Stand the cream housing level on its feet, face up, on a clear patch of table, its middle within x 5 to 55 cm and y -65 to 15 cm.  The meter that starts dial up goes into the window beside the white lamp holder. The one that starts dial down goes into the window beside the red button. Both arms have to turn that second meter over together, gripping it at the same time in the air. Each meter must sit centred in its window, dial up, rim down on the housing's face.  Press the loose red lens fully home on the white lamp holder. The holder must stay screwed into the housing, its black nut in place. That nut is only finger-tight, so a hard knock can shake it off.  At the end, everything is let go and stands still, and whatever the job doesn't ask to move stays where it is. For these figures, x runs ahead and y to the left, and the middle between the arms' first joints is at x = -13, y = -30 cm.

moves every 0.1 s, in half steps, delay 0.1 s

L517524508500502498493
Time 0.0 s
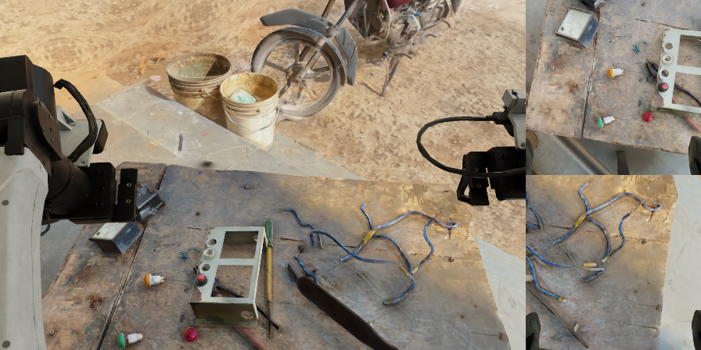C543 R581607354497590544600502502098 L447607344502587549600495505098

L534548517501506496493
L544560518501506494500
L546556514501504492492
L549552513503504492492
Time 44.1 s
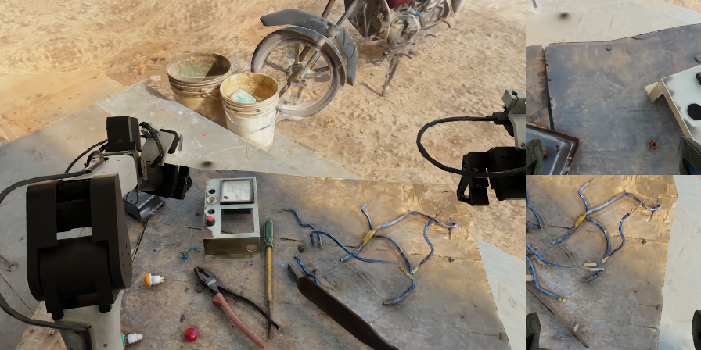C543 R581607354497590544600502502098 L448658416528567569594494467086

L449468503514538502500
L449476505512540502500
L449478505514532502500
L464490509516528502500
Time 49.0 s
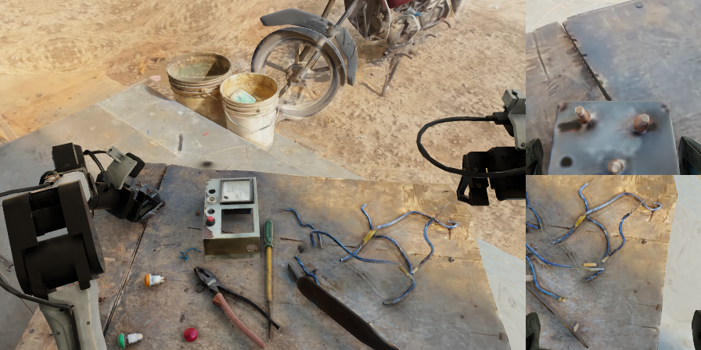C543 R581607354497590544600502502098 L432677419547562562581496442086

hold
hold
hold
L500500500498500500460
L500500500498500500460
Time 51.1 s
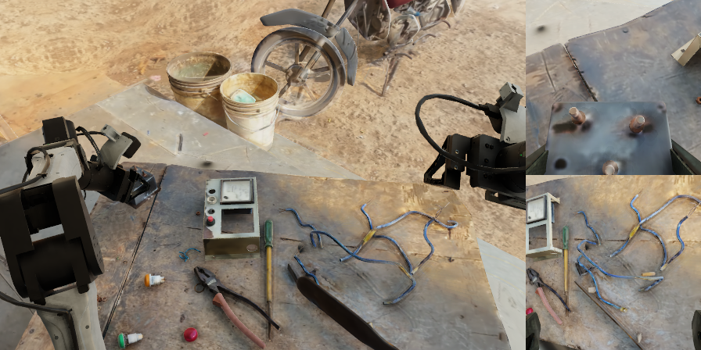C543 R567605356471582549593536496098 L433659416547565560582494443063

R456492498502506533500 L524352483513494492490
R450490497501506536500 L532348474512492489490
R446492497501506538500 L539342467512490485490
R444490494501506540500 L544348458508488483490
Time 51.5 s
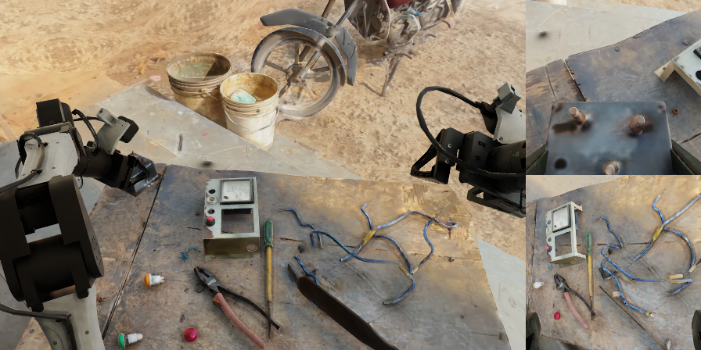C543 R561603357461575553587548495098 L436646413547563561583491446063

R446490493499506540500 L549368450503488478490
R446490493499508540500 L550382446499488476490
R446492495499508540500 L552388444498488473490
R446494493497508540500 L552386444500488474490
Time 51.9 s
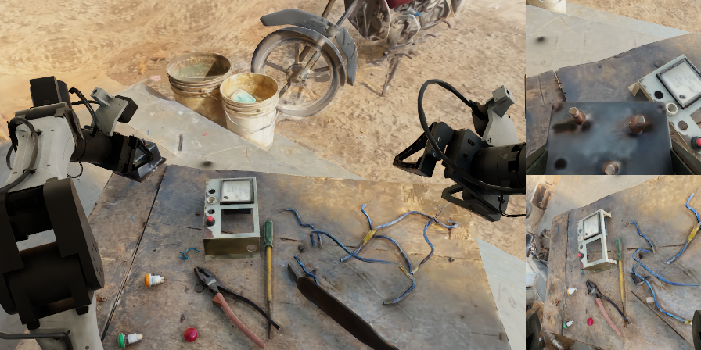C543 R553601358450565557577563495098 L442633406548562562586481452063

R448494493496506542500 L552380444500488474490
R450494493494506542500 L554380443500490474490
R451496491493506539500 L552382443502490474490
R451496491493506539500 L552382443502490474490
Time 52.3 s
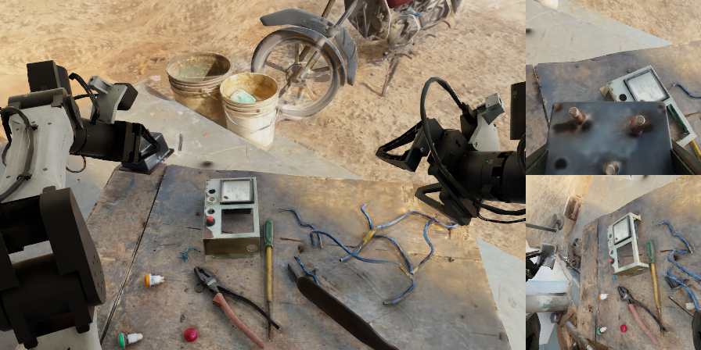C543 R545599358441554560564576495098 L449622399550560562586470459063

R453496492495508540500 L552384441500488474490
R455498492493508539500 L554386441500488474490
R457500492491508539500 L554384441502488474490
R460500497491510537500 L552380441504488474490
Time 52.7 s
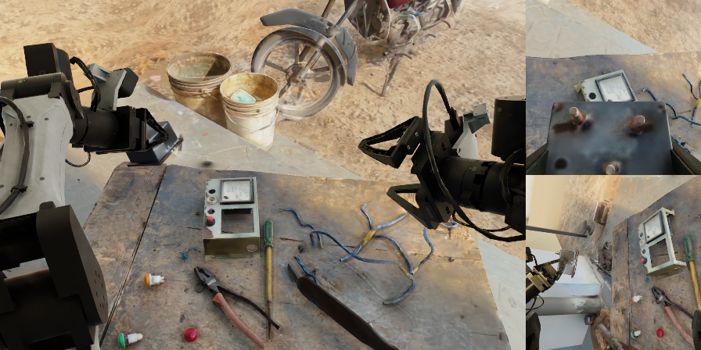C543 R537597358432540562548587497098 L456611392553559561585459467063

R462502499491510537500 L551376440503488476490
R464502501491512537500 L551374440503488476490
R466502501491512535500 L551372440505488476490
R467504502491514535500 L551372438505488476490
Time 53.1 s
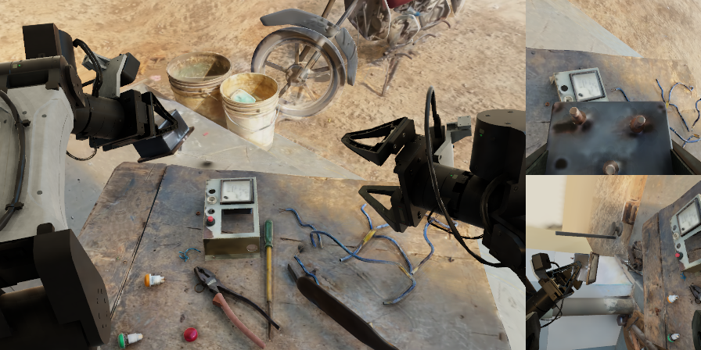C543 R529595358427526563531595497098 L463600385554557561582448476063

R469502504491514535500 L551372436505488475490
R471504506491514535500 L549374436505488475490
R471504506491514535500 L549378434505488475490
R465504507493516539500 L549382434503488476490
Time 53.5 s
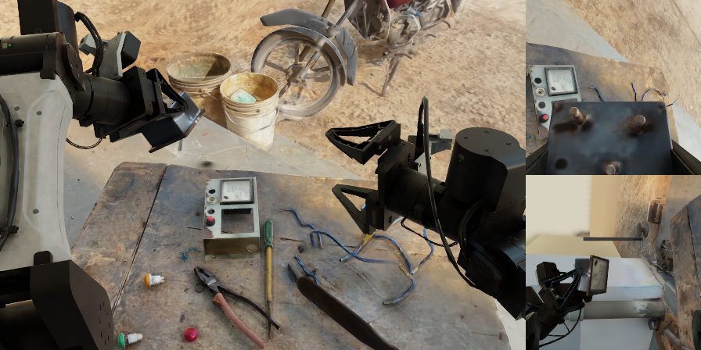C543 R522593358425512565513599498098 L469588378556554563578439483063

R458502510494516544500 L548384432503488476490
R456506514492518547500 L538398443505490480490
R455516518488518547500 L529414451506490483490
R457518520488520547500 L520432460508492487490
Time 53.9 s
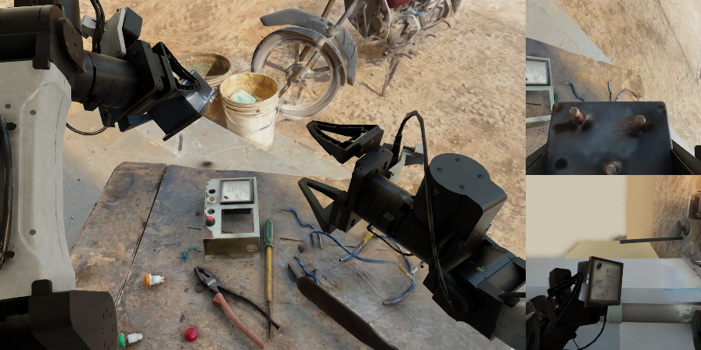C543 R512589357427490567488599502098 L475577372558551564573432488063

R459516521488520547500 L515446466507494491490
R459516521488520547500 L511452467509496495490
R459516521488520547500 L508452471510496497490
R459518521490518545500 L504456472510498497490
